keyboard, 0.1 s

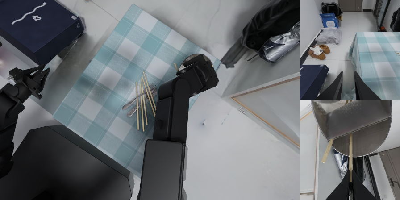R 194 712 169, 53 74 41, -46 -15 88, 3. L -363 762 174, 51 36 78, 84 0 -55, 19. Camera 936, 0 100 9, 100 0 0

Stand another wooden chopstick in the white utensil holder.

R> f3 x3
